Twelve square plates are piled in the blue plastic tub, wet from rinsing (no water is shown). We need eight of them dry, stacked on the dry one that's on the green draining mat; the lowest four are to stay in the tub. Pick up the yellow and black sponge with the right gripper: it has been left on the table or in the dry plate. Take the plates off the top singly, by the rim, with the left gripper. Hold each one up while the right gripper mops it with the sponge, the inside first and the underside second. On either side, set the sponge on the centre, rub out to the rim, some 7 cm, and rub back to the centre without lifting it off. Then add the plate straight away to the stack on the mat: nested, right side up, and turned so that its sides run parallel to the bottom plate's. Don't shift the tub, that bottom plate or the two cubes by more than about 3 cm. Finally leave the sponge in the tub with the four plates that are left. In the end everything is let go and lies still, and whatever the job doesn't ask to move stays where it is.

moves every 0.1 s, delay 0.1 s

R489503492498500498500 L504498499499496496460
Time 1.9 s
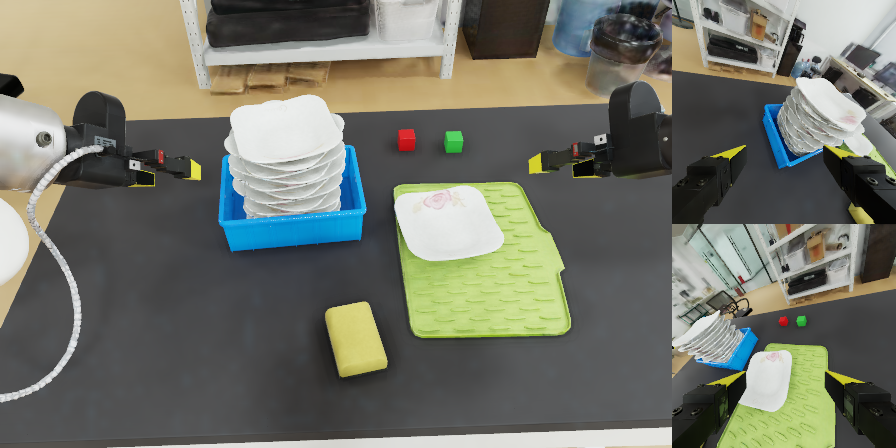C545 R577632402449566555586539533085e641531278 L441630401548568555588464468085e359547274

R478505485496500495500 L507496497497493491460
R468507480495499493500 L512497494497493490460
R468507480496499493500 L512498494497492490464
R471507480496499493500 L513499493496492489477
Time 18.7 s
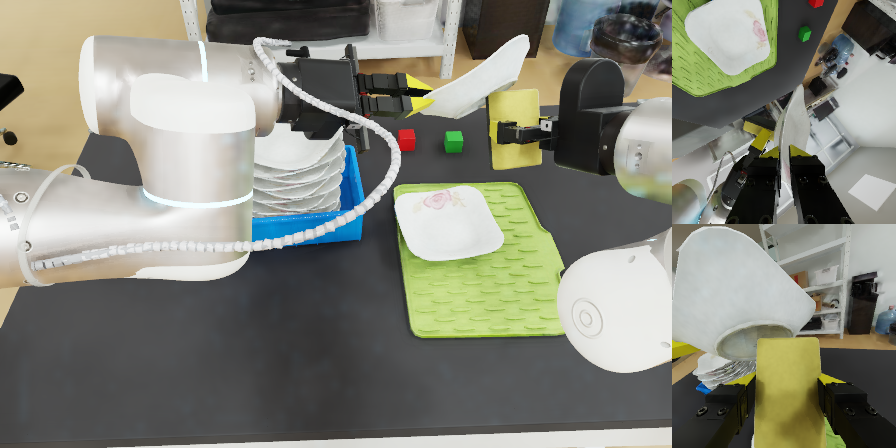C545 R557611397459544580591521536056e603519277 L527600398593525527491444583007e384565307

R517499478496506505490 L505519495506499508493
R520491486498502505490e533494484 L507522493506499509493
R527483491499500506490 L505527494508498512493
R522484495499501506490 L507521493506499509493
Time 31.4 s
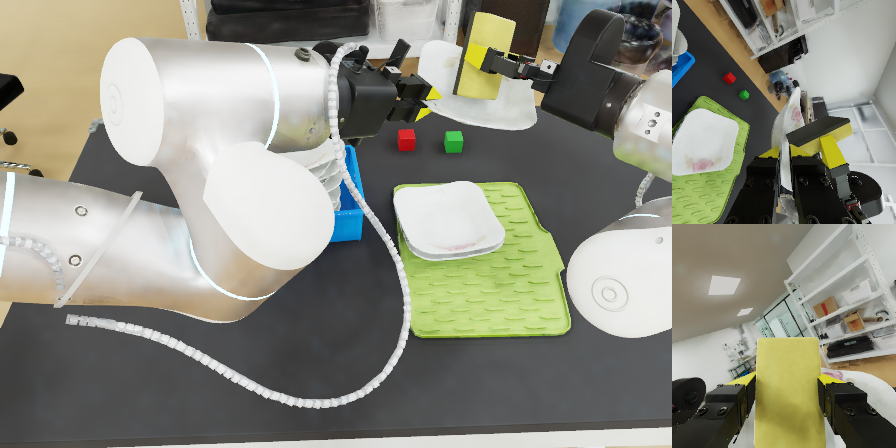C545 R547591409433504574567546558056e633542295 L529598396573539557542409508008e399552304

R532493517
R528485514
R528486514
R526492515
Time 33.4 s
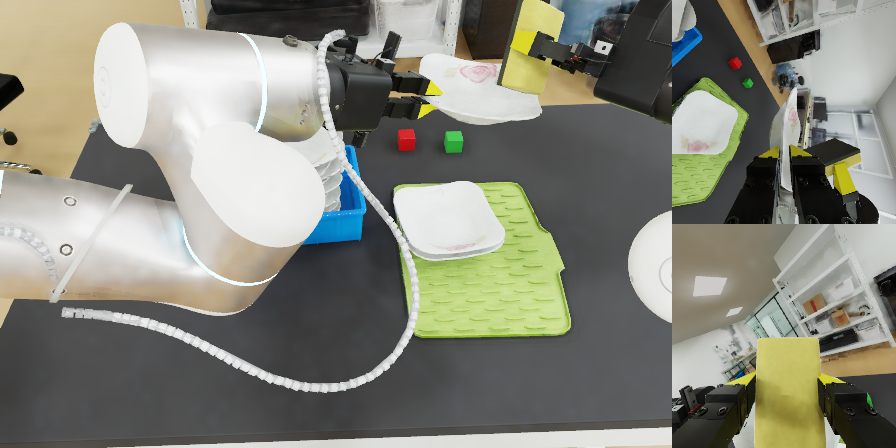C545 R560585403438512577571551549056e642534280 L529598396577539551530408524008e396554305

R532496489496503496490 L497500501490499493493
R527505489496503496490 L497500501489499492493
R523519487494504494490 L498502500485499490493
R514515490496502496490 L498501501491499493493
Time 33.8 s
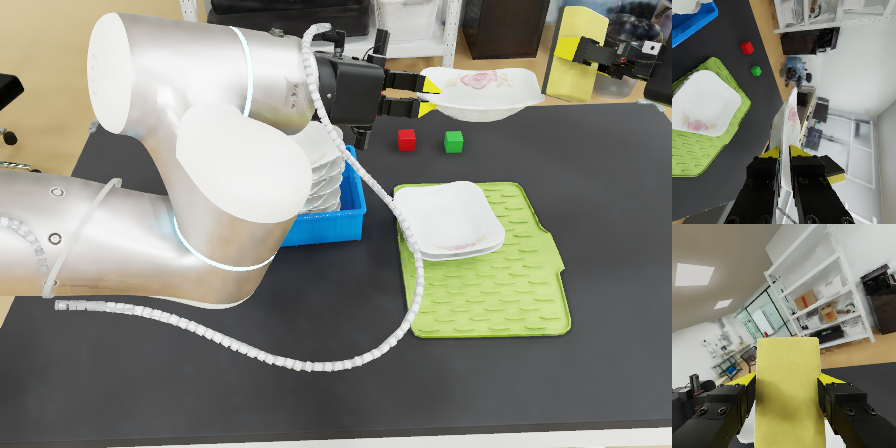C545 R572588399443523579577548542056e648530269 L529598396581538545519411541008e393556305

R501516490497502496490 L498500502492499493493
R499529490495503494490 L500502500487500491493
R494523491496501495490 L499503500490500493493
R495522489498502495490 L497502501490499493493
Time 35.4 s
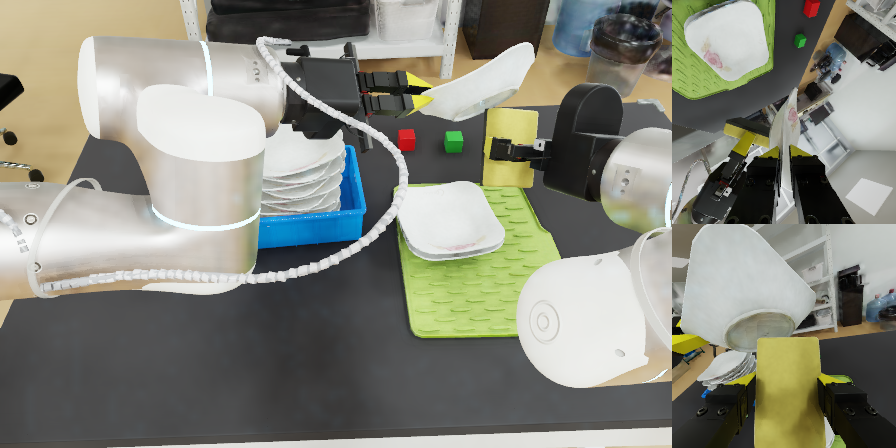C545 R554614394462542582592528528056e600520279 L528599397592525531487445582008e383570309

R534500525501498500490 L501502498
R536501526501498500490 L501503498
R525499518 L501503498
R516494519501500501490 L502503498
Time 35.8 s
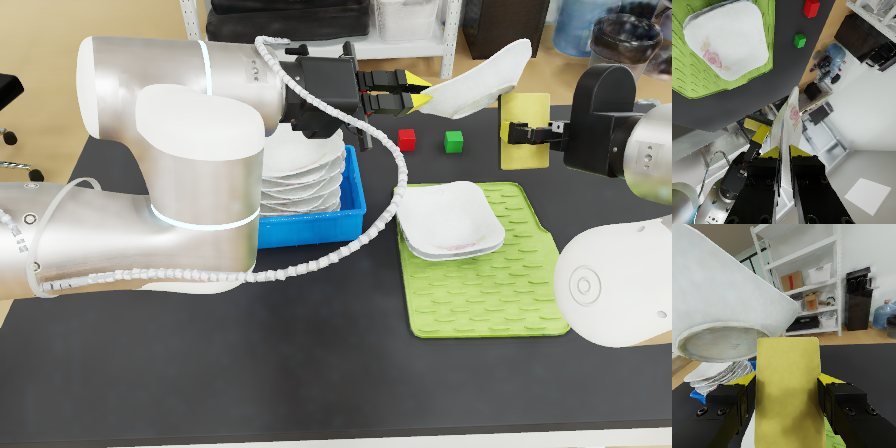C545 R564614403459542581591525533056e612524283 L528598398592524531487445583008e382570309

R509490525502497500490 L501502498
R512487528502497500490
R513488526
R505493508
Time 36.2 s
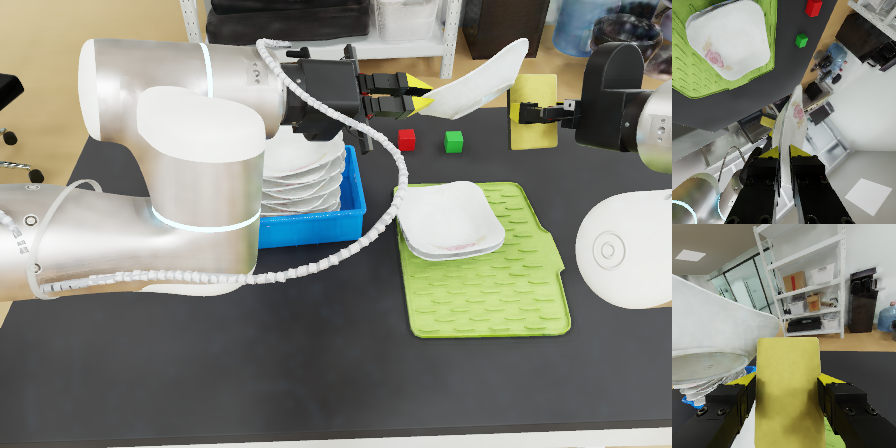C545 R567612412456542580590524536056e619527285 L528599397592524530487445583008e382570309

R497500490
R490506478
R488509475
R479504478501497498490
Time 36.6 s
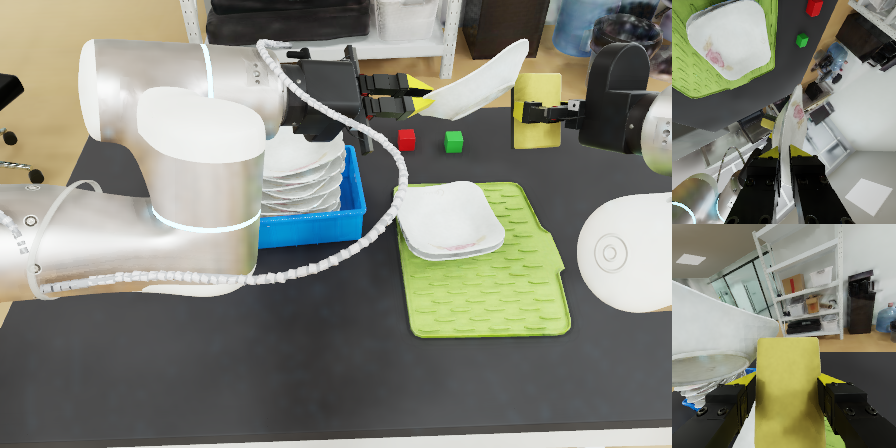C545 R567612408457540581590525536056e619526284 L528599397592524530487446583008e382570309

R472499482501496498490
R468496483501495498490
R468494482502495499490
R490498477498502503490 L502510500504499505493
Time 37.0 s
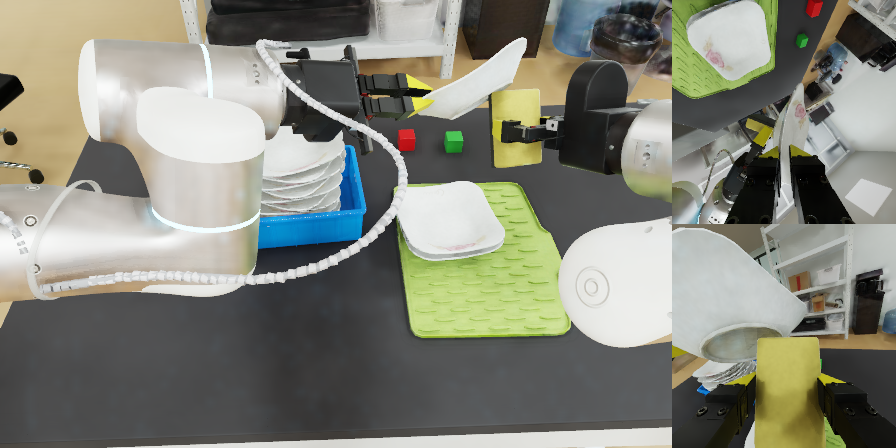C545 R558613401454541579589523540056e613524283 L528599397592524530487446583008e383570309

R508502471495508506490 L503521499507498509493
R513501476496507505490 L505522496506499509493
R518493484498503505490 L507525494506499510493
R528484490499501506490 L506527496509498512493
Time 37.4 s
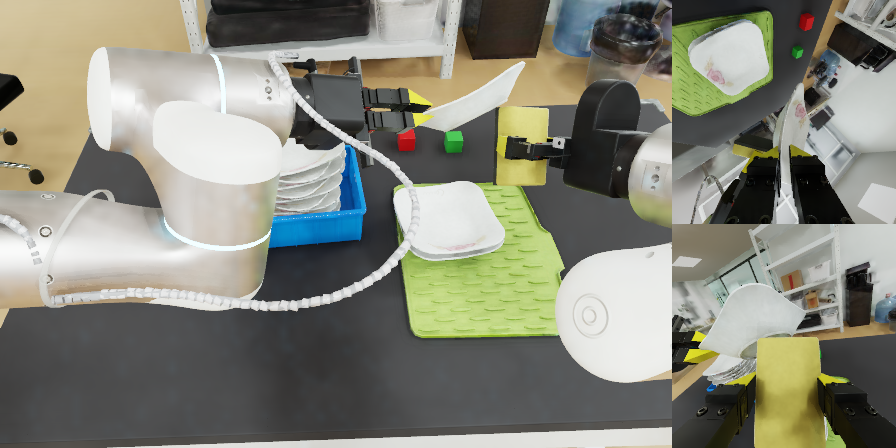C545 R560613392457542580590531532056e614521277 L528607398587533536492436577008e387569310

R528485493499501506490 L507524494507499510493
R524479501501500506490 L508524493506499509493
R519473506503498505490 L505524496508499511493
R522468510504498506490 L507526495507499511493
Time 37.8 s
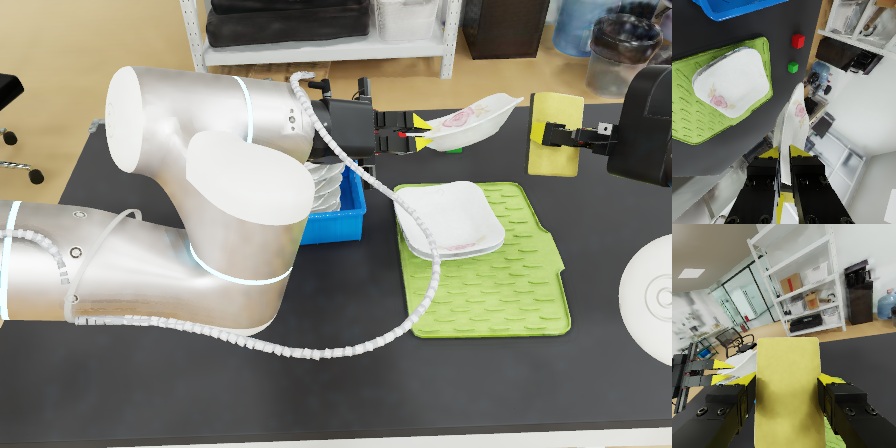C545 R568606391454539580587537533056e628521271 L529615397582539542498428570008e392567311

R515465511505498507490 L507525495507499511493
R510463512506498507490 L507525495507499511493
R504463512506497506490 L506525496507498511493
R504476508504499504490 L505516497505499506493
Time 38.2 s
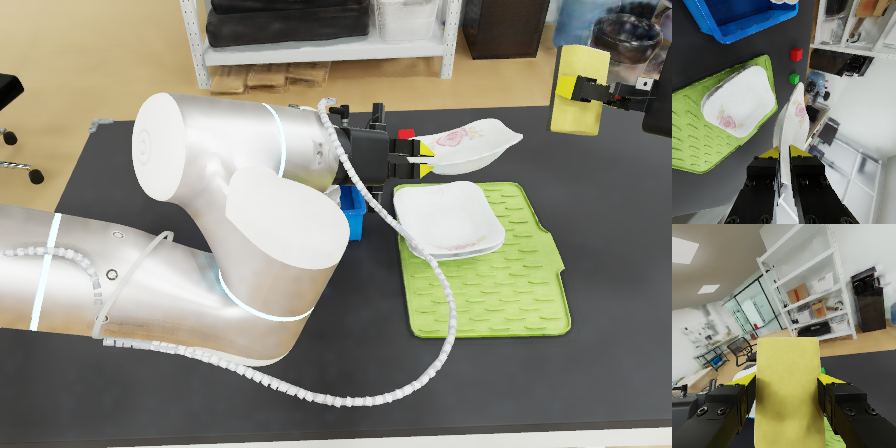C545 R572593395447529580582541539056e642525267 L530624396573547549508422562008e400566312

R493481509505498504490 L506517496505500507493
R480479511507497504490 L503523499507498510493
R478480512506497504490 L505525497507499511493
R471492510506496504490 L508525495507500511493
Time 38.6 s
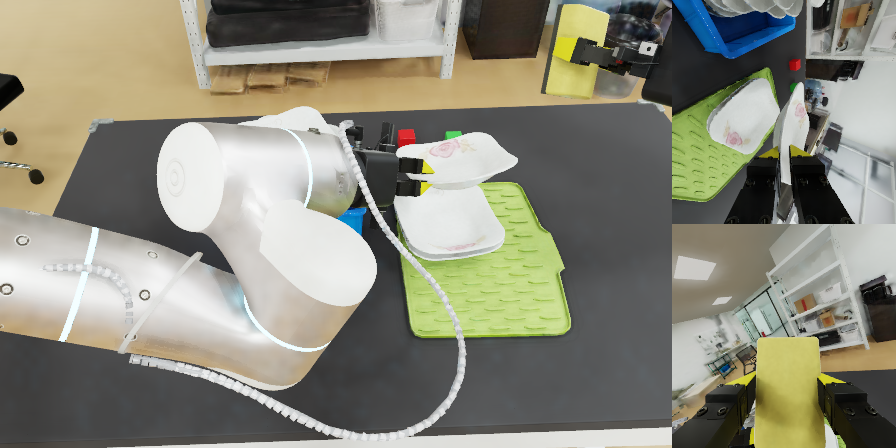C545 R568584399443520580579542545056e644529270 L530631395566550555516418555008e408566314

R467500510507497503490 L505524497508499511493
R466512509504497502490 L506524497507499510493
R475508506503497502490e489511523 L506518497504499506493
R482506505502497501490e494510517 L504515498503500505493
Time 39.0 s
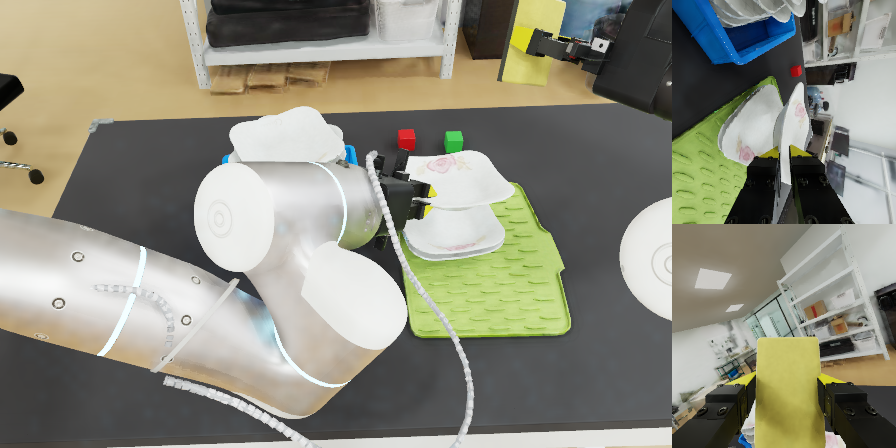C545 R556584403439510579574541552056e638533281 L532641394558553562527416548008e418568316

R483503505 L501514500504499504493
R483503505502498500490 L500513501503499504493
R484501504502498501490 L502514499502500503493
R489503504 L500509501502500503493
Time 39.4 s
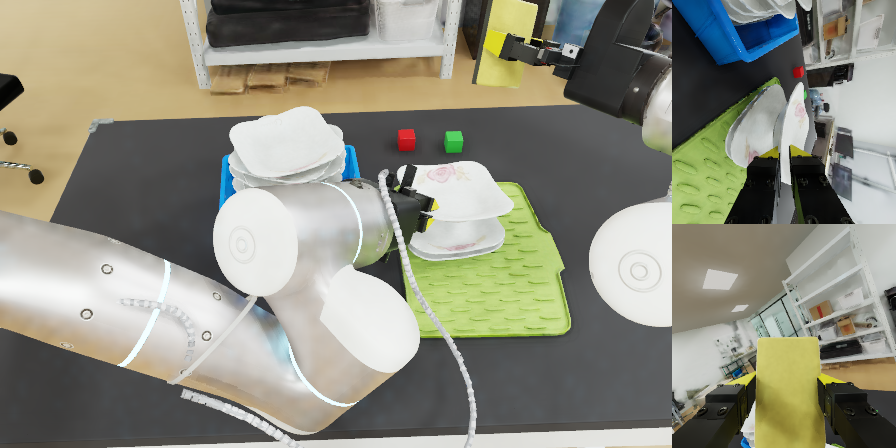C545 R549585405437508577572541555056e635535287 L532645394555554564531416544008e422570317

R491502503501499500490 L500509501
R493500502 L499506502501499501493
R495500502 L500504501502499501493
R495500501501499500490 L500505501
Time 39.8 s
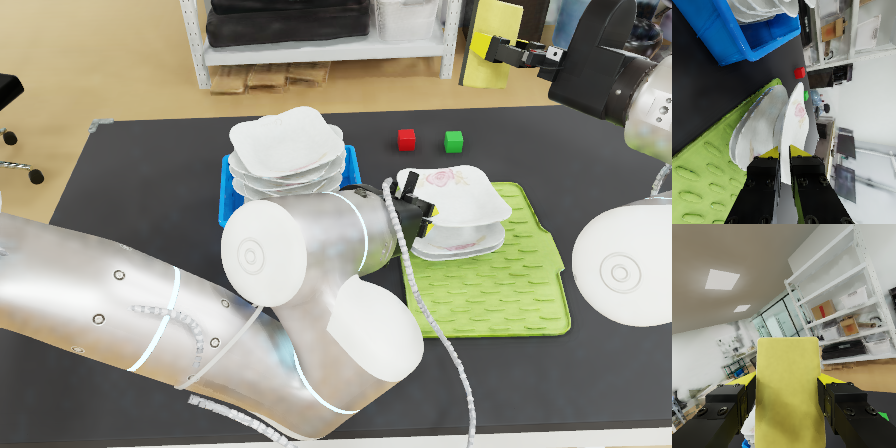C545 R547585406436507577572540556056e633536289 L533647394553554565532416543008e424572317

R494500501e500505505 L500506501501500502493
R495501502 L498505502
R496500501500499501490 L499503501
R497500500
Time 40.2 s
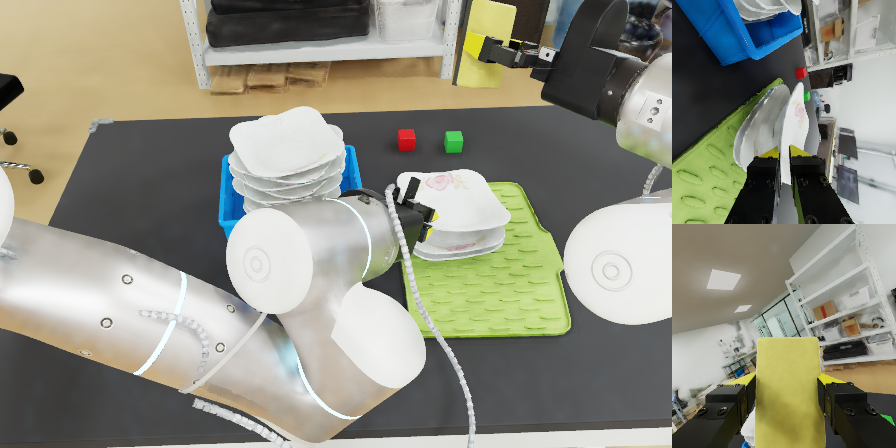C545 R545585406435506576571540558056e633537290 L533649394553554566533416543008e425573318

hold
L499500502
L499499502
hold
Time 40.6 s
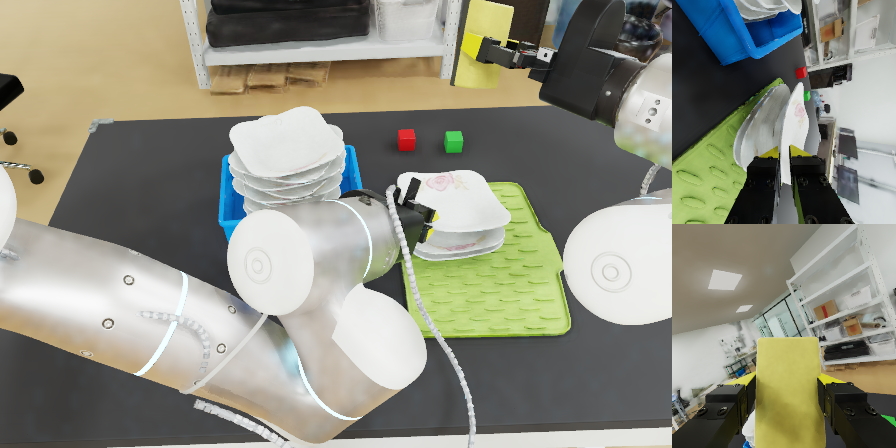C545 R544586406435506576571540558056e633538291 L533649394553554566533416542008e425574318

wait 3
L500504500502501498493
L500508499504503495493
L497516499502502495493
L494519501501501496493
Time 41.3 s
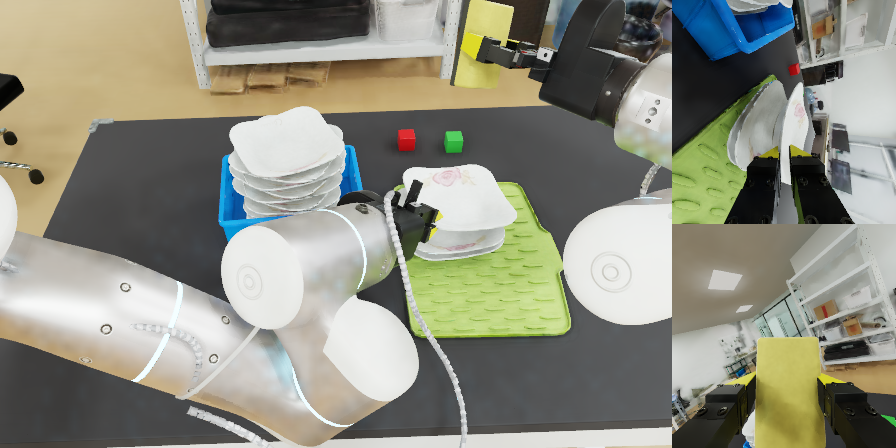C545 R544586406435506576571540558056e633538291 L534649393557548567532413536008e422579320

L497510500500500497514
L497506500499499498509
L498500496499500499505
L497499493
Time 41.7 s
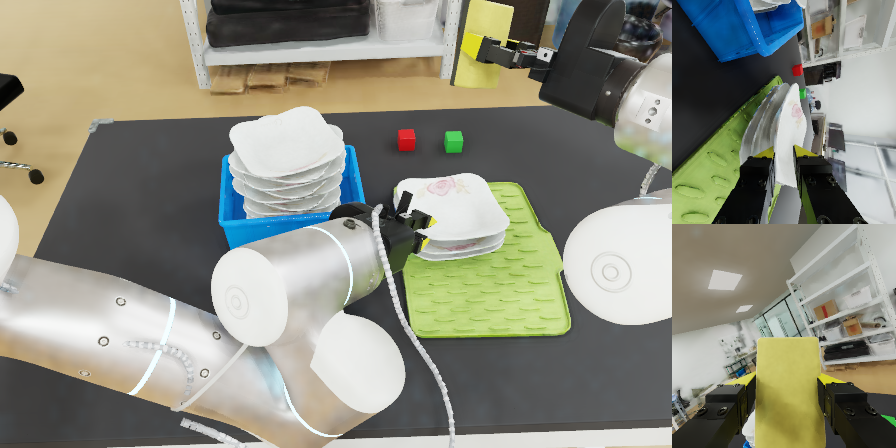C545 R544586406435506576571540558056e633538291 L532653394558546567530411535017e417587321

L489495483
L482493474
L479485479500498500500
L478479489500496500500
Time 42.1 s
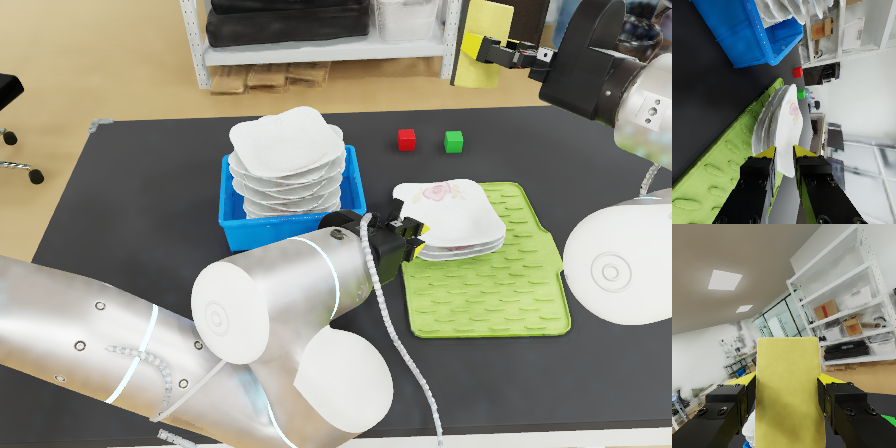C545 R544586406435506576571540558056e633538291 L526649386557546568529411536016e413583320

L475477498500495500500
L471481501501495500500
L467485503501495500500
L466489504500495500500
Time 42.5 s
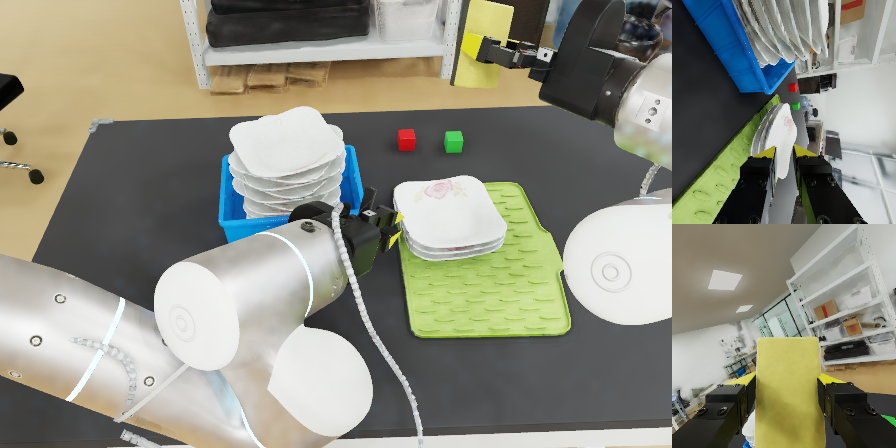C545 R544586406435506576571540558056e633538291 L516641386553545573526410536016e407576318

L464490505500494499500
L464490505500494499500
L465491505500495500500
L464490505500495500500
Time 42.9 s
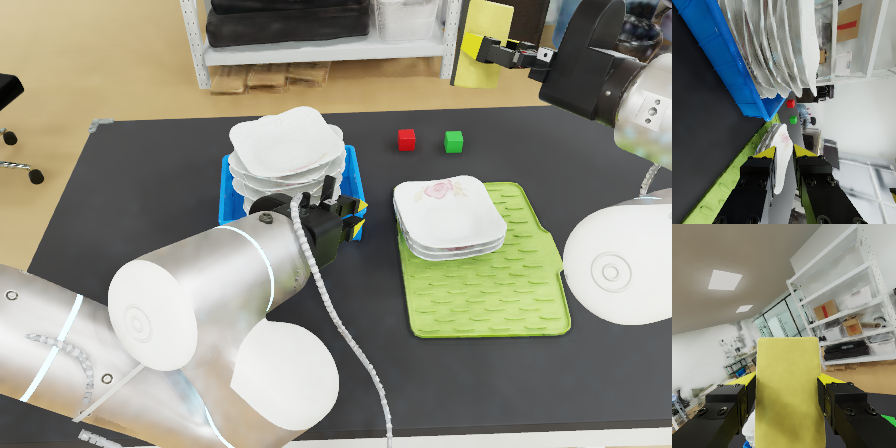C545 R544586406435506576571540558056e633538291 L505638388548544576523410537016e400573315

L463491505500494500500
L463491506500494500500
L464491506500494499500
L463491506501494499500
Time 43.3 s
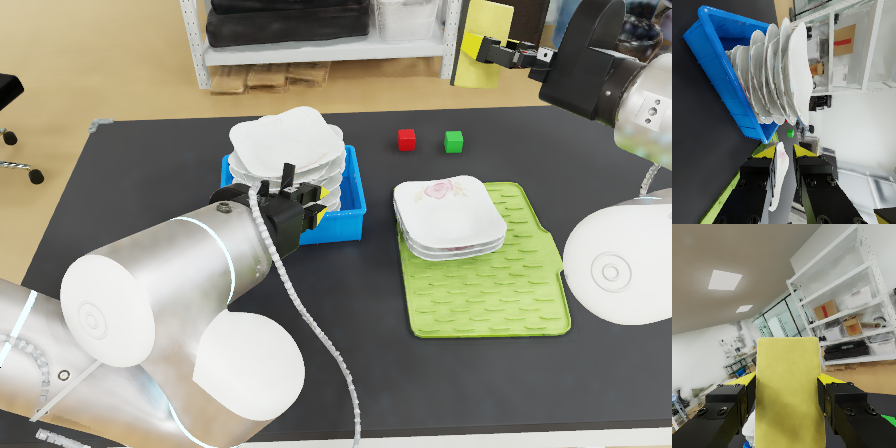C545 R544586406435506576571540558056e633538291 L491633391542543580520410538016e393569312

L464492506501494500500
L465492507500494500500
L477495504500496500500
L480496505500497500500
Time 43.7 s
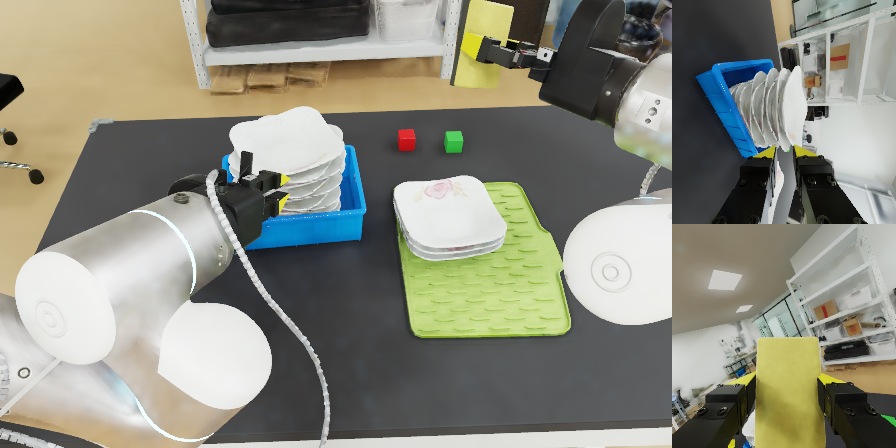C545 R544586406435506576571540558056e633538291 L479630393536541584517409538016e386567308

L481498506499497499500
L479497507500497499500
L485498504
L492501506
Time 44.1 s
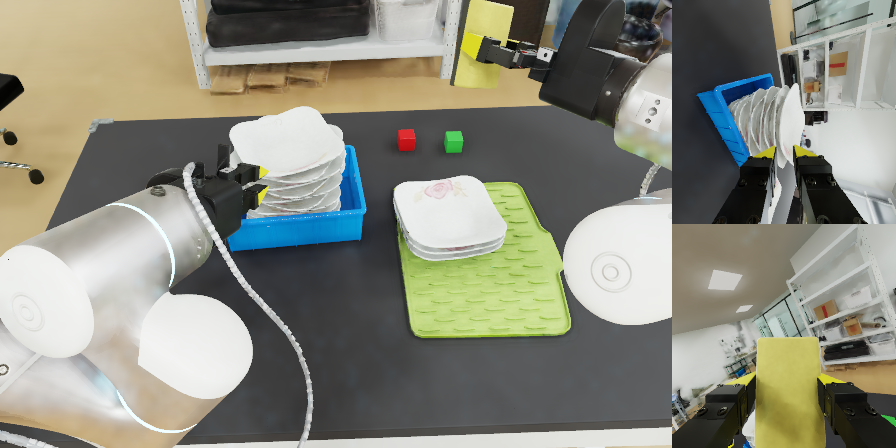C545 R544586406435506576571540558056e633538291 L472628395534541585515409538016e383566306

L497502509499499500500
L498502510
L501502507
L501503505
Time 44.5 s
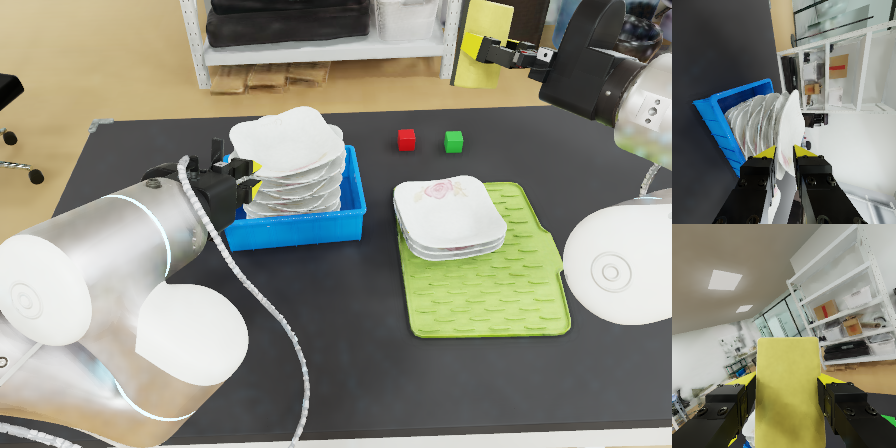C545 R544586406435506576571540558056e633538291 L470629398533541585515409538016e382566306

L501503505
L500503505
L500503505
L501503504
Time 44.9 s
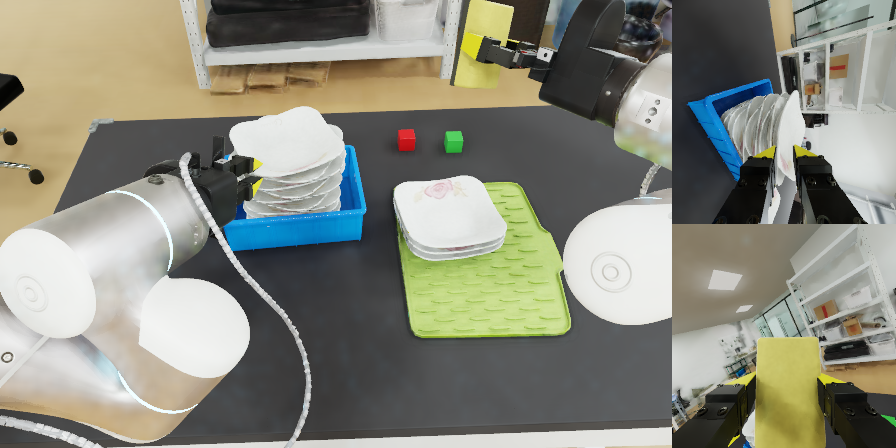C545 R544586406435506576571540558056e633538291 L470629401533541585515409538016e382567306

L501502502
hold
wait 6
L503503506
L506506513
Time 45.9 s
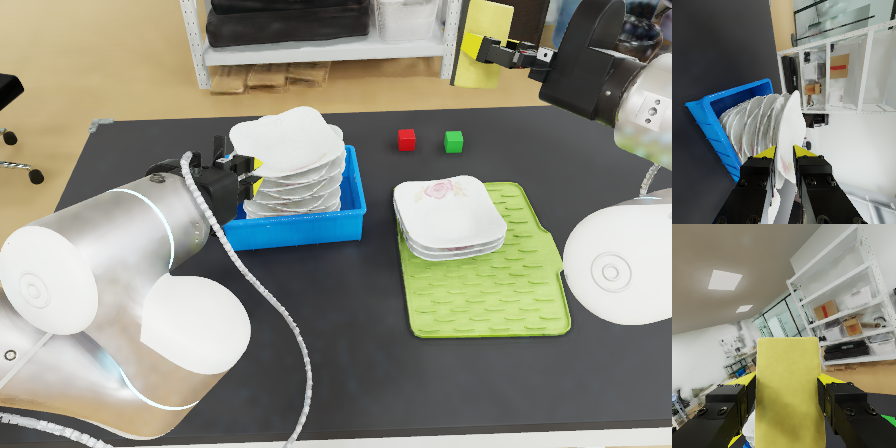C545 R544586406435506576571540558056e633538291 L470630402533541585515409539016e383568307

L505506515
L504506513
L502504507500499500483
L501503502500499500483
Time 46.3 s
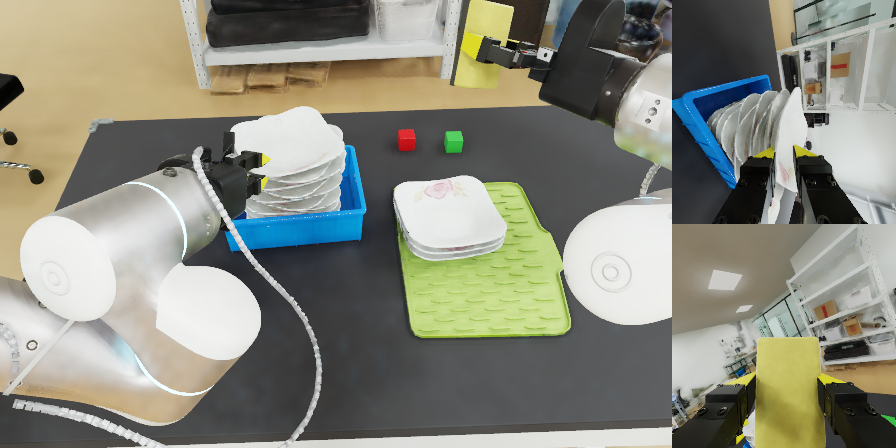C545 R544586406435506576571540558056e633538291 L472633407533542585515409539008e385570309

L500499500500500500493
L500497501500500500492
L499484501500500500492
L500472500501501500492
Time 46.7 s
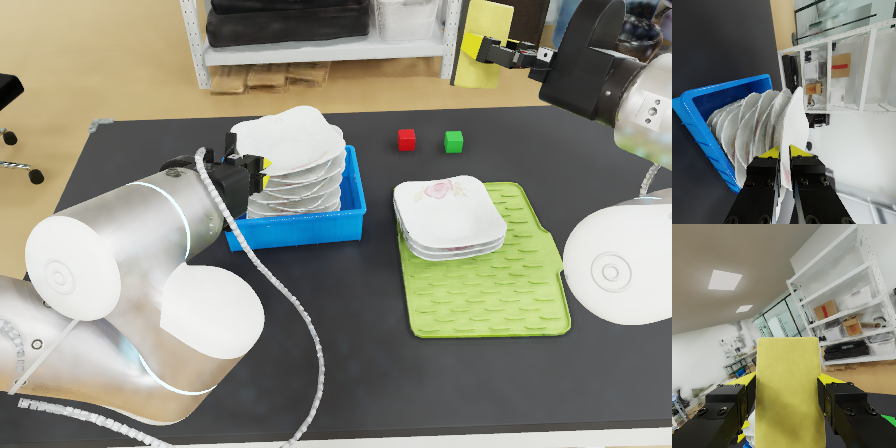C545 R544586406435506576571540558056e633538291 L473632407533543584515410540008e385568308

L510464498503505501492
L520466497503508502492
L528476495503509501493
L532485494503509501493
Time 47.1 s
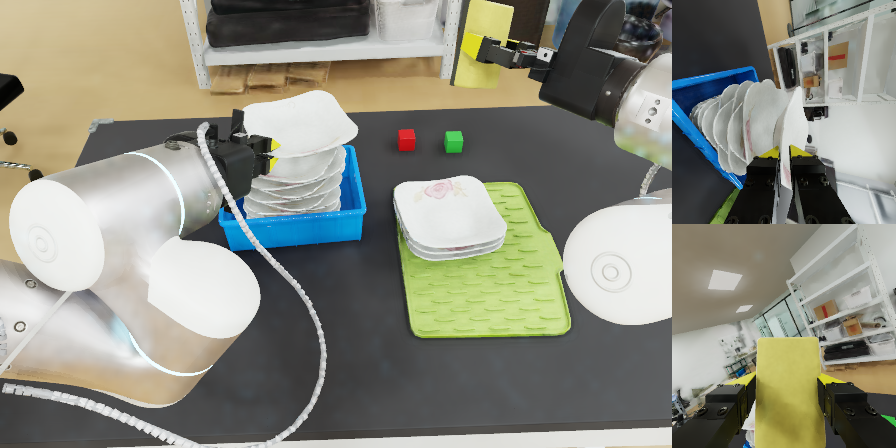C545 R544586406435506576571540558056e633538291 L478623406539542582520409537008e386563306

L534494494503509502492
L536497494503509502493
L537497494502509501493
L537495494502509501493
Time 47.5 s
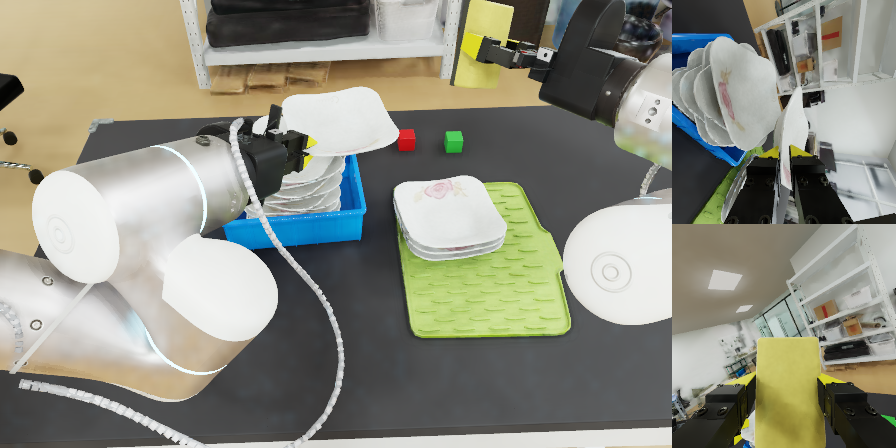C545 R544586406435506576571540558056e633538291 L493621403549540577528409530008e389563308

L536489494503508501493
L535485494503509501493
L535480494502509502493
L531477496503508502493
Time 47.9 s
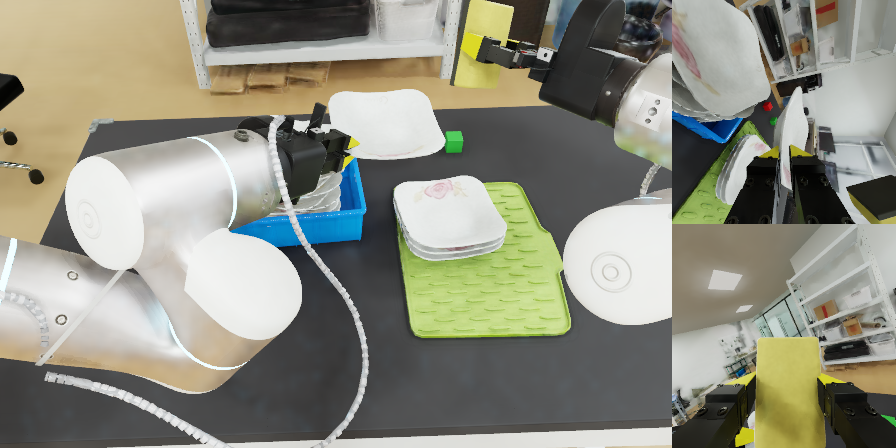C545 R544586406435506576571540558056e633538291 L506619400557540572533409525008e393563309

L530471495504509501493
L527471496503509501493
L527465497504509502493
L529461497504510502493
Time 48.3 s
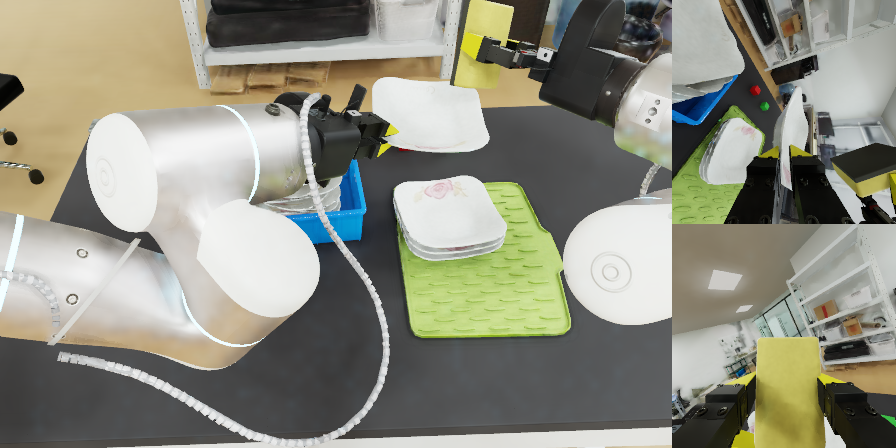C545 R544586406435506576571540558056e633538291 L518611398566540564538409517008e397558307

L527462497504509501493
L522465499504507501493
L512478500502504500493
L502487502
